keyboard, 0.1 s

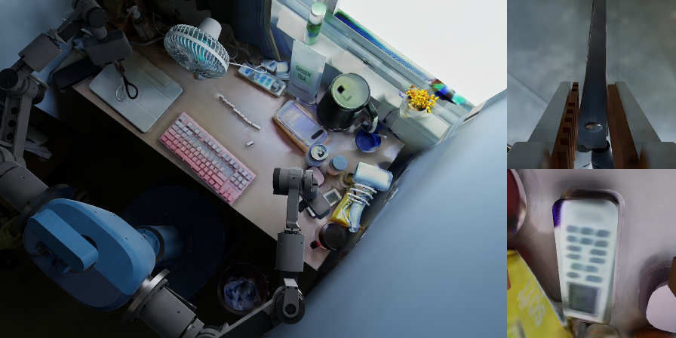R 188 1316 101, 17 98 -13, -57 21 80, 68. L -491 1358 595, 9 96 -28, 96 -1 27, 12. Camera 1421, -1 99 16, 100 1 0

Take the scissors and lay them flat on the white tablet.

L> a4 f5 w3 x12
